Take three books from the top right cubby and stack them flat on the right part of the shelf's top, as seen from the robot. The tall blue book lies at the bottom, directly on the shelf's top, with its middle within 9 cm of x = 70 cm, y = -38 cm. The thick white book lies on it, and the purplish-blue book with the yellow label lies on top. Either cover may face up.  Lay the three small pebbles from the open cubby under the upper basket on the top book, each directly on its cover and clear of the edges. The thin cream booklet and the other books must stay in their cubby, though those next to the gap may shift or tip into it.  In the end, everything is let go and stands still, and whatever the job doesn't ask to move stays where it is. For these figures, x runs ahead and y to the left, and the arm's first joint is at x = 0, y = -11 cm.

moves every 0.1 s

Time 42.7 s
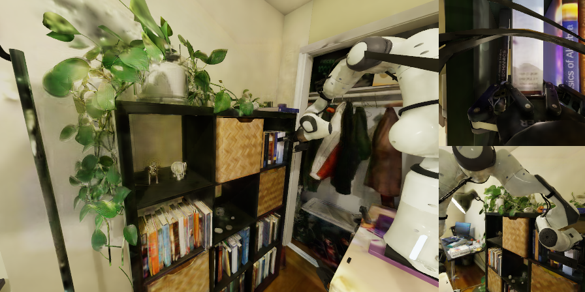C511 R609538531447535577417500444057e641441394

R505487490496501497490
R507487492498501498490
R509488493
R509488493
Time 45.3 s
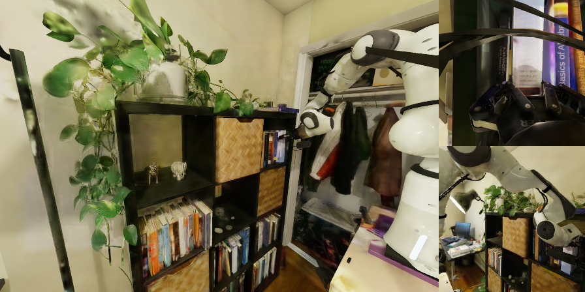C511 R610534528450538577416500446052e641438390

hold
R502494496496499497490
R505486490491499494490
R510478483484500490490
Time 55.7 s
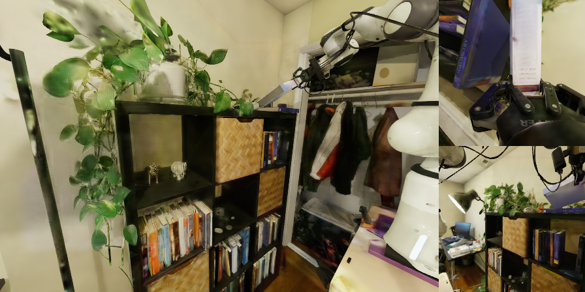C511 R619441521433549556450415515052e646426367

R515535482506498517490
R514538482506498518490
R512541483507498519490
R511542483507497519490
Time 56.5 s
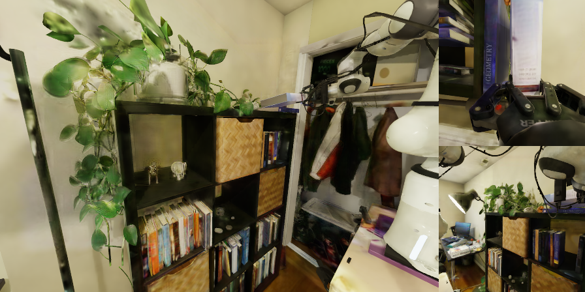C511 R630462519424514563488401507052e648426365

R494520487505492506490
R494518487505492505490
R493518487505492505490
R493517487505492504490
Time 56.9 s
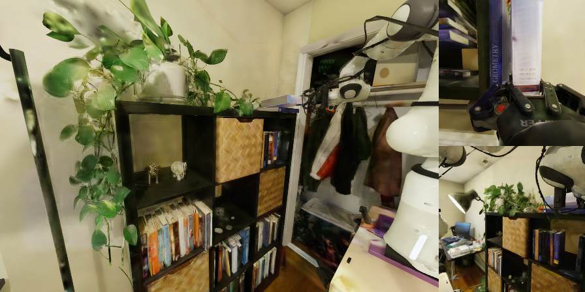C511 R630466518423508564494400506052e649426366

R493516487505492504490
R493515487506492503490
R493515487506492503490
R493515487505492503490
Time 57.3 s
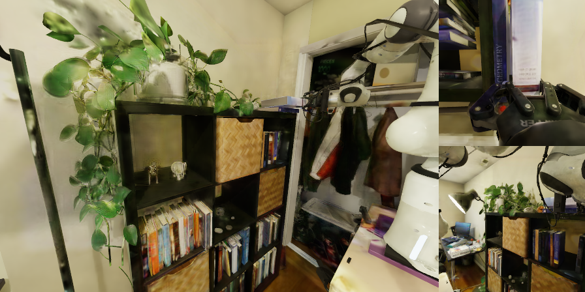C511 R631469518423503564499400504052e649427368

R493512487505493502520
R492510487504493501520
R492508487504493500520
R492506488503493500513
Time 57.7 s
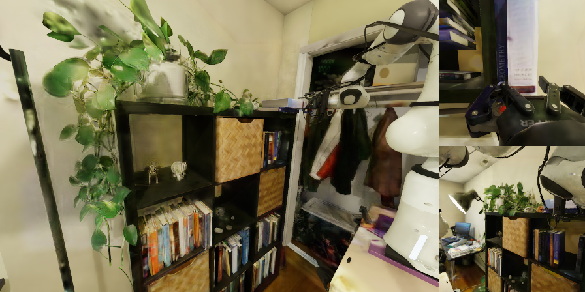C511 R631470518423501564500400502071e649427369

R493506488503493500500
R493509488502493499500
R493509488502493500500
R493509489501494500500
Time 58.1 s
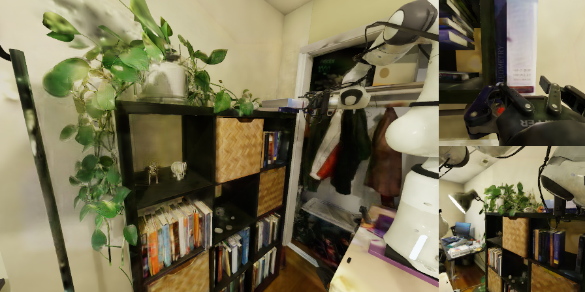C511 R631469517421499562501400499073e650427369

R493509491500495499500
R494509494499497499500
R495509497
R496507500
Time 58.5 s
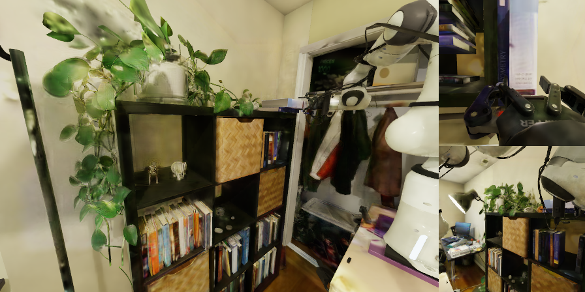C511 R630470515419499559501400499073e650427369

R497505501
R498503502
R499502502
R500501502
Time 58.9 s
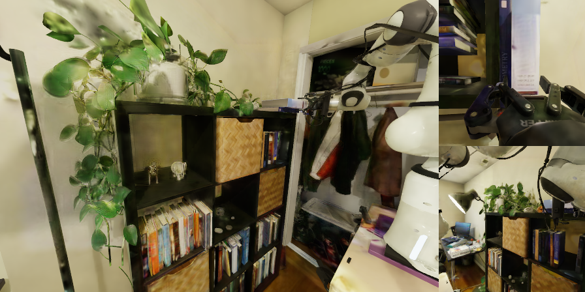C511 R629471515419499558501400500073e650427369

R501501502
R501500502
R501500502
R501500502
R501500502
R501500502
R500500502
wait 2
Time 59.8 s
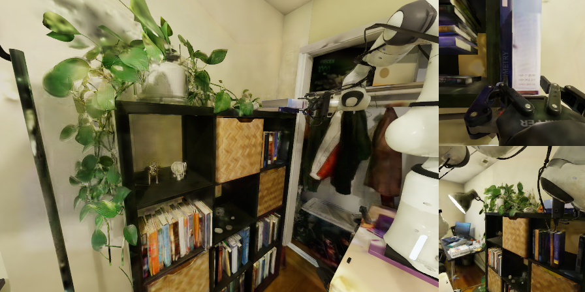C511 R629472515419500559500400500073e650427369

hold
hold
R508499490498502497500
R517499478496504495500
R524498467495506493500
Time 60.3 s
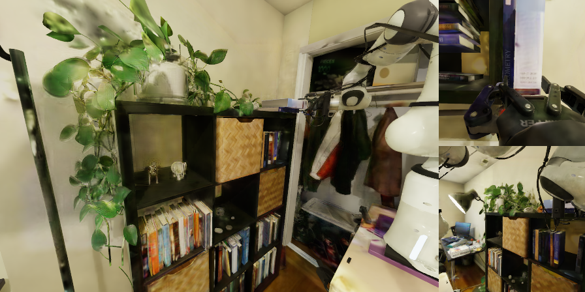C511 R631473514421504561496400501073e650427367

R529496456494507493500
R522496461511503483500
R512496469528499472500
R504499479543495462508
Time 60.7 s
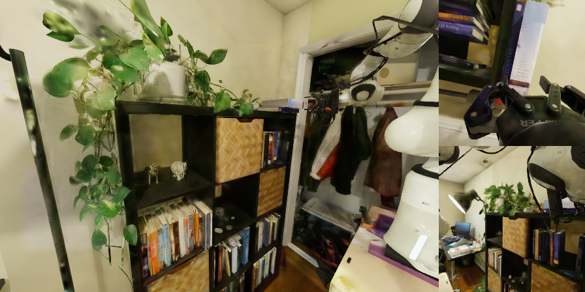C511 R637471507424510564476404487073e649425358

R501504486549494457508
R501505490552493455510
R501504491554492454500
R501501492555492454507
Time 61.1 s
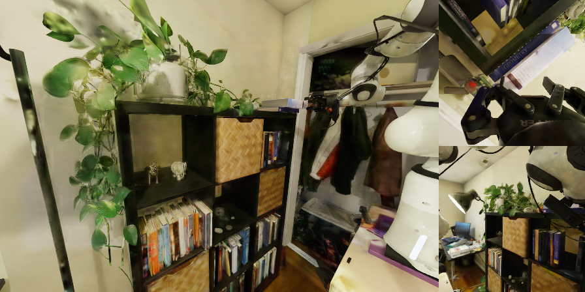C511 R637472506424511564442444441084e649424357

R501500492555492453500
R487502490534497461500
R473505488514504470500
R461505489499509477500
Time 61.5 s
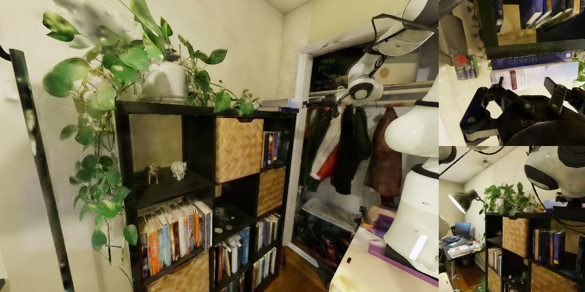C511 R635473507429518568430491429088e648424355

R455502488493510480500
R469500487494507487500
R472499495494505493500
R476502503495503496500
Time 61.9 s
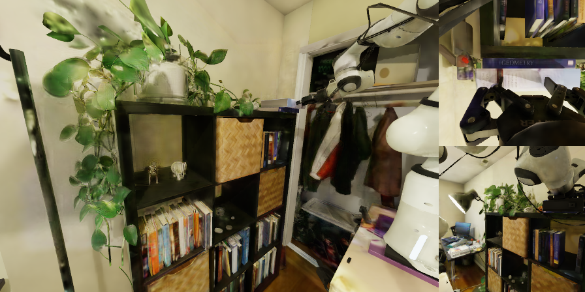C511 R627473506440532574422500437088e644423347

R477504509494502497500
R478503508495500499500
R476503511495499499500
R477504513496499500500
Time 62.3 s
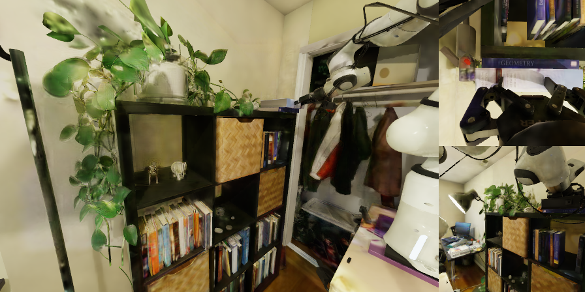C511 R625473508444536575420501440088e643423347

R477504515496500500500
R478504516496500500500
R479504516496500499500
R481505516496500499500
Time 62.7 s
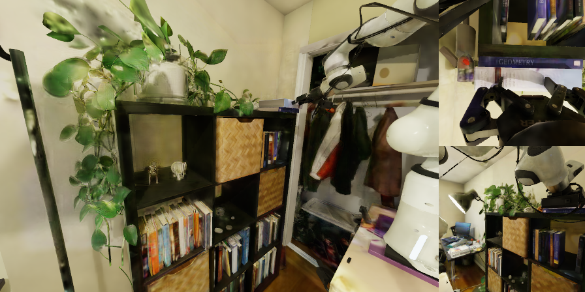C511 R622472510446538575420502440088e643423349

R482505516496500500500
R484506514496500500500
R486506512497500501500
R488506510497500501500
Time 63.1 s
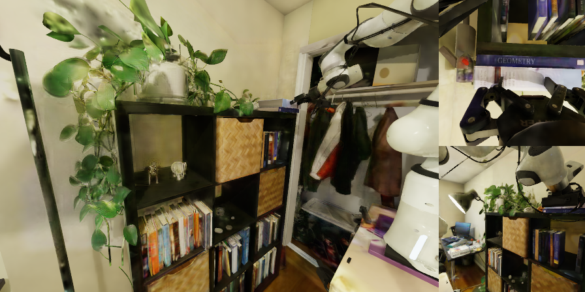C511 R621472511447540575419503441088e642423350

R489506509497500502500
R489506509497499502500
R489506509497499502500
R490506508
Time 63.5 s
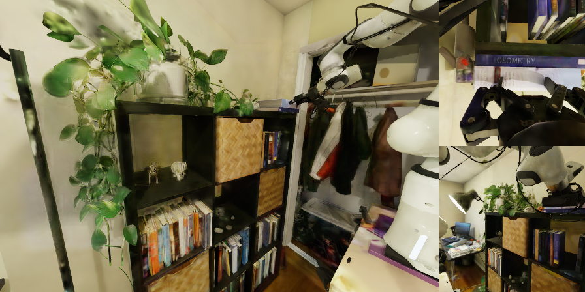C511 R620472512446540575419502441088e642423351

R491506506
R492506505
R493506505
R493506505
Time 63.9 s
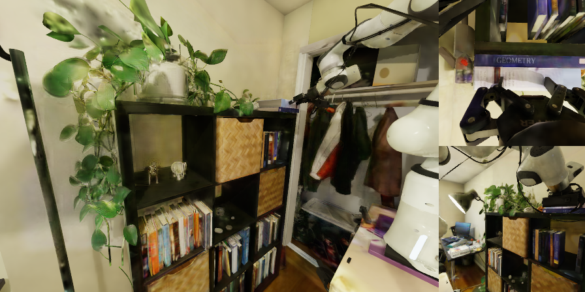C511 R620472512446540574419501441088e642423352

R493506504
R494506503
R495506503
R495505502
R495505502
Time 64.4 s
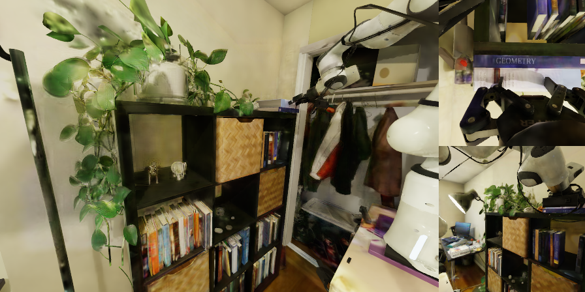C511 R619473513446540574419501441088e642424352

R495505502
R496504501
R496504501
R497503501
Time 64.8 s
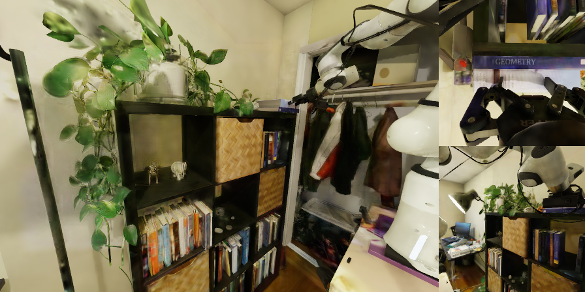C511 R619473513446540574419500441088e642424353

R497502500
R498502500
R498501500
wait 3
R506504489
R514508479
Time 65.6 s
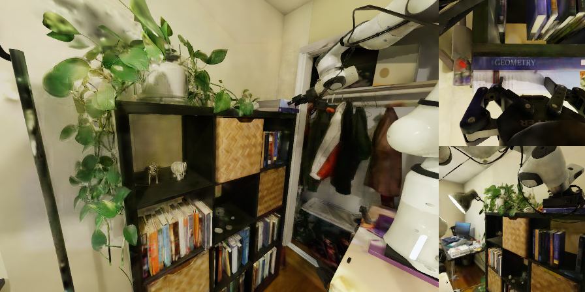C511 R618474514446541574419500441088e642424353

R517518471500500500494
R519524465501500500495
R516528466502500500486
R511530469503500501491
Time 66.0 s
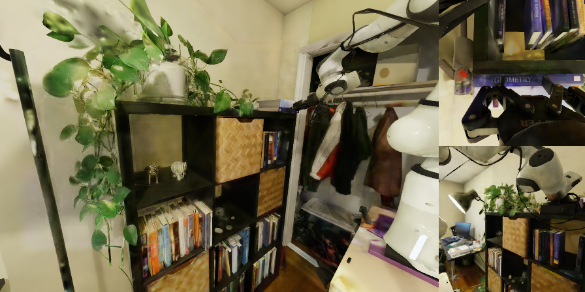C511 R620484509446544572419499441077e642424353

R506531473504500501482
R503532476504500501491
R502533479504500500483
R502534482504500500491
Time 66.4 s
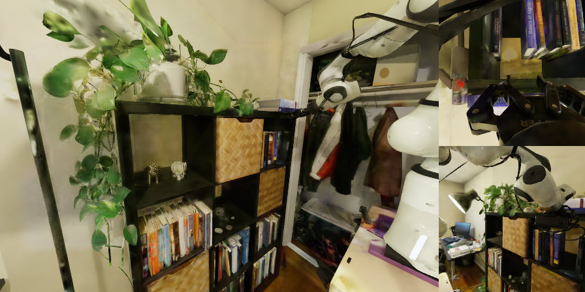C511 R618496505445543572420498440058e642424353

R501535485504500500483
R501535488504501500491
R499534491503500499487
R497534494502500499494
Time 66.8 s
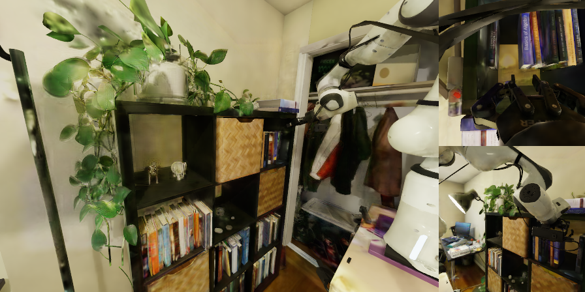C511 R616508503445544571420498440043e642424357

R496532498500499497495
R495532502499498496500
R495528506499498495500
R497523510499499495500
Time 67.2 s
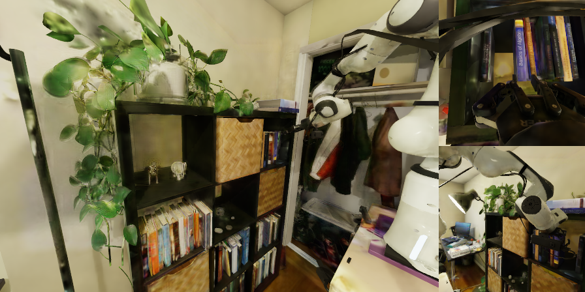C511 R611521502443548567422497437038e642426364

R500518511500500495500
R504509509501500496500
R507505508501500496500
R508502507501501496500
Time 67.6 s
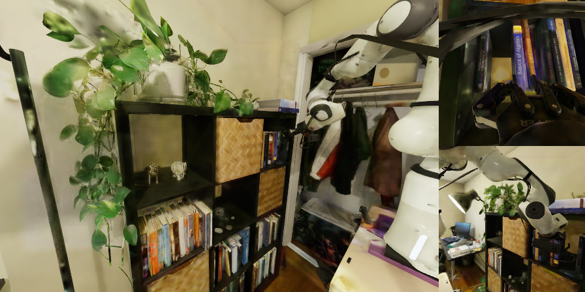C511 R607528505443551564424496435038e641428371

R509502506501501496500
R508501505501501496500
R508501504501501496500
R508500504501501496500
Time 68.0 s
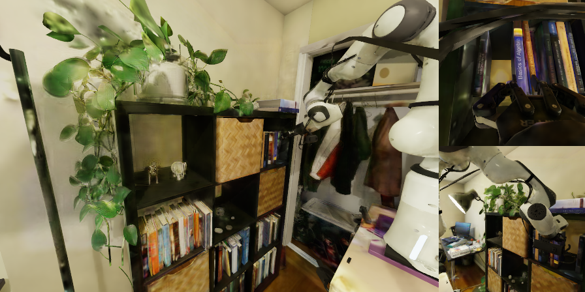C511 R606531506444553563424497435038e640429374

R508500504501501497500
R509499504501501497500
R511497503501501498500
R512494502501502498500
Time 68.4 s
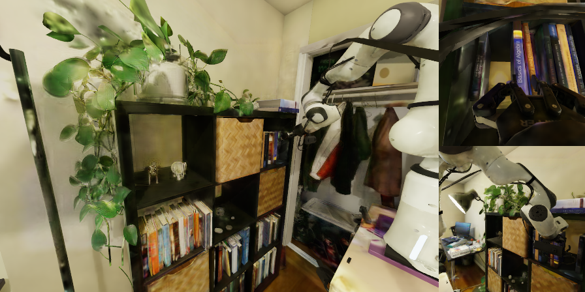C511 R604533507443555562425498434038e640430376

R513492501502502498500
R513491501502502498500
R513490500502502499500
R511491499
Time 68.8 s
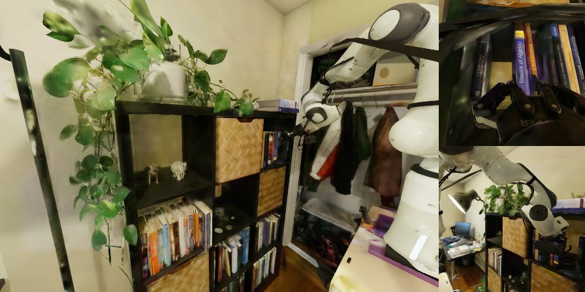C511 R605533508445555562425499434038e640430376

R510491498
R508493497
R505495496
R502499495
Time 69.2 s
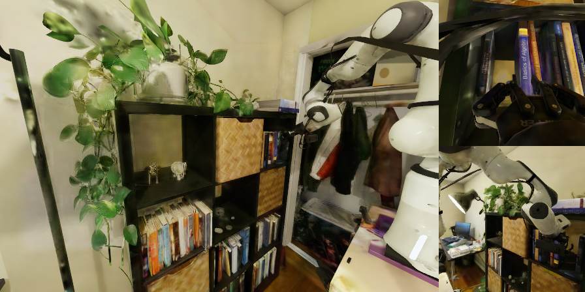C511 R608531508446554564424500435038e641429375

R500501495
R499502496
R499501497
hold
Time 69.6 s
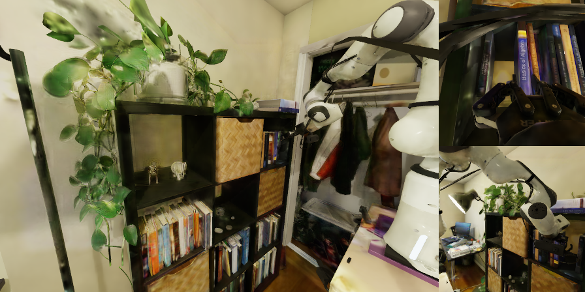C511 R608531507446555564424500435038e641429374

hold
R498499501
R498499501
R498499501
R498499501
hold
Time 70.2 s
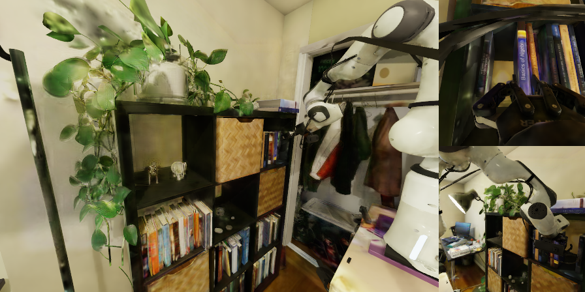C511 R608531507445554564424500435038e641429374

hold
hold
hold
R496504504506501505500
R492507507512501510500
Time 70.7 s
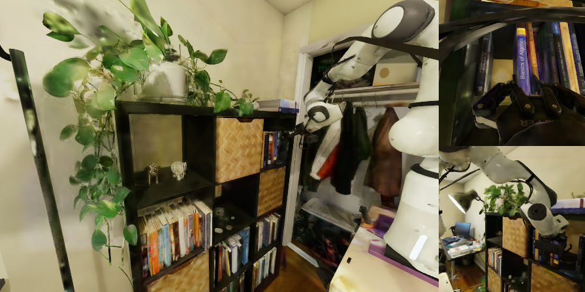C511 R606530507444551565424500435038e641429375

R490512510517501514500
R491518512518500515500
R489518519513500510500
R484516526507500505500
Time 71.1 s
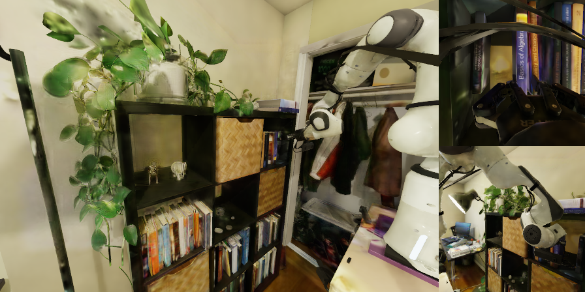C511 R603532510438531572424500435038e642431379

R486511522
R487506518
R493505509
R498506502
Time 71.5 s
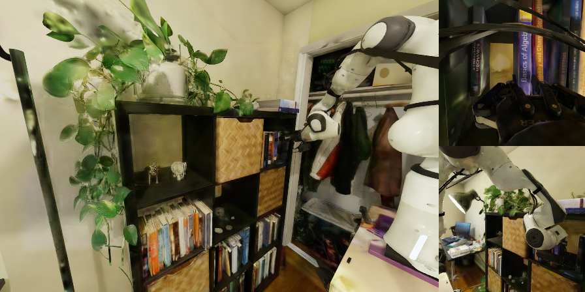C511 R601533513437528573424501435038e642433383

R501507502
R503507504
R503507504
R503507504
R495508511
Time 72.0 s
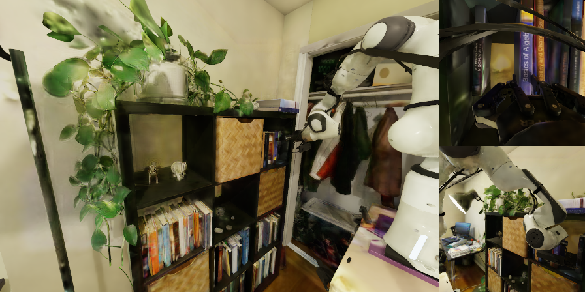C511 R602533513438528573424501435038e642433383

R488508517
R483509524
R479511526
R480513524
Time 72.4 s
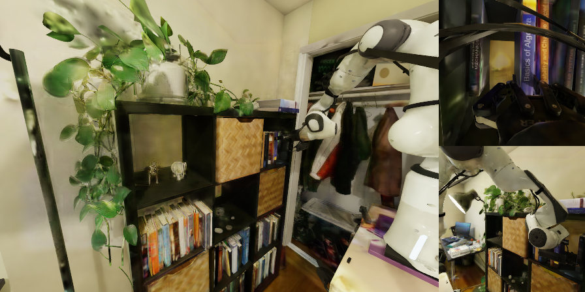C511 R599532517437527573425501434038e641434385

R486514519497501499500
R491514514496502499500
R495513510496502499500
R496512507496502498500
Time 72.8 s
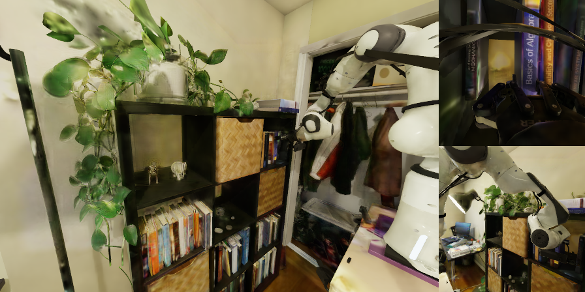C511 R597532520436526573425501434038e641436388

R496512506496502498462
R496512506496502498462
R496510505497501499465
R497508504498501500474
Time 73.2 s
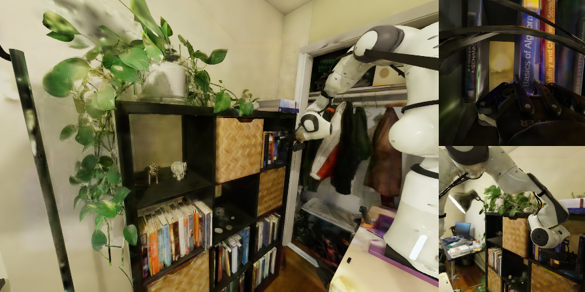C511 R597533520438528573424501435026e641436388

R498508503498500500474
R498508502498500500474
R498508501
R498508500
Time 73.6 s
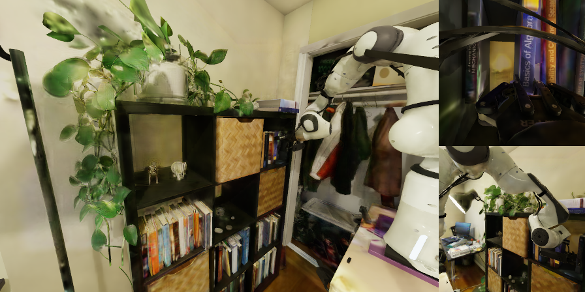C511 R597533521438528573424501435026e640437389

R498508500
R498508500
R500503497496500497490
R501498495493500495490
R503494492491499493490
R504489489490499492490
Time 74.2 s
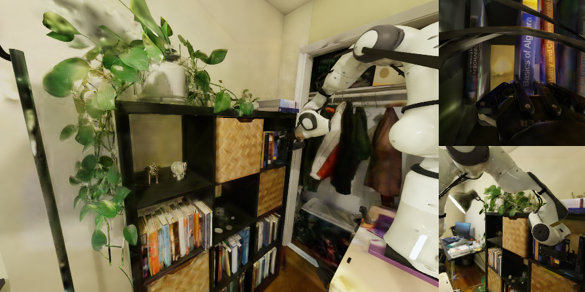C511 R597533521440535572423500436026e640436388

R504488489493499494490
R504488489496499496490
R504487490
R504487490
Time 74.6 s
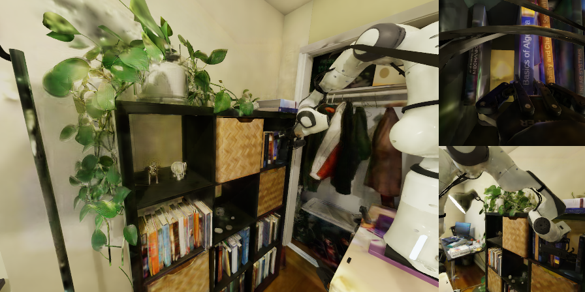C511 R597534521441541570423500436026e639436387

R504487491
R504487491
R504487491
R503487492
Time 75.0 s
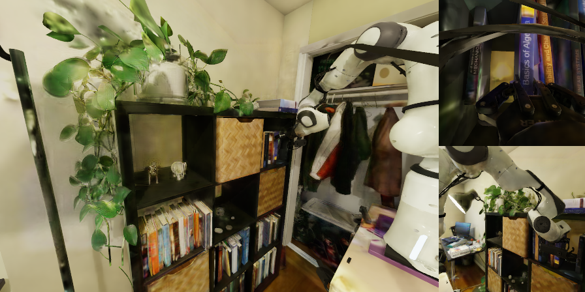C511 R597533520442543569423500436026e639435386

R502487494
R501488497
R500491499
R500494501
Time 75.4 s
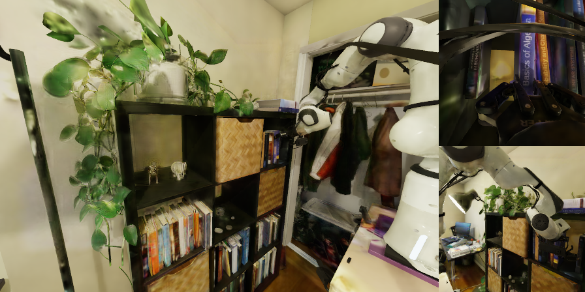C511 R598531518442543569424500436026e639434384

R499497503
R499499503
R499500503
R499500503
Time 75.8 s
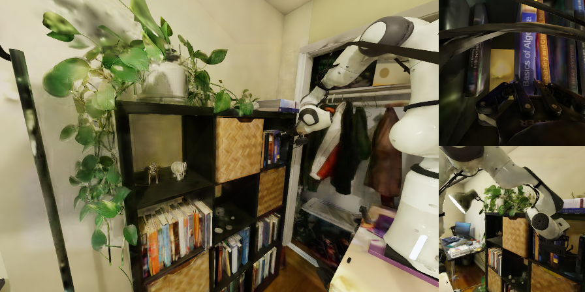C511 R598530518441542569424500435026e639434383

R499501503
R499502502
R499502502
R499503502
R499503502
R499503502
R504496497496500497490
